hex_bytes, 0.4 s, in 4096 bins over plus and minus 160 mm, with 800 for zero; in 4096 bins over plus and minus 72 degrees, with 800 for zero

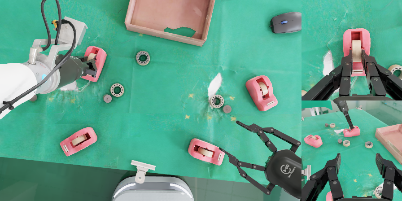R 166 497 -52, -80 31 51, 54 0 84, 64. L -184 650 147, 12 94 32, 94 0 -33, 16. Camera 709, -1 100 5, 100 1 0

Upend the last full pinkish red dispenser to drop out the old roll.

6B993E7667887AC83C4A87D58056B67FA80880CB34
